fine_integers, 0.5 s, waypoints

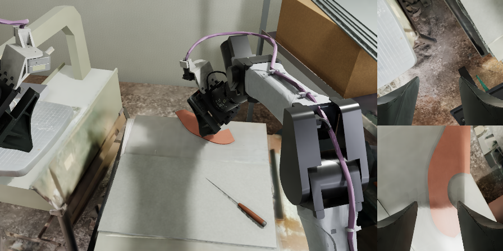R 502 -31 76, 30 55 -78, 88 -48 -1, 52. L 267 282 237, 43 -31 -85, -56 -83 1, 53. Camera -102 -62 666, 71 9 -70, 13 -99 0
50231,-3143,7605,-23056,-13548,-8044,5233,26737,28245,23735,27383,-8373,7816,5272

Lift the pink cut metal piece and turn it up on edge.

51217,-2236,7069,-22597,-13793,-8209,5331,26736,28245,23735,27385,-8374,7809,5290
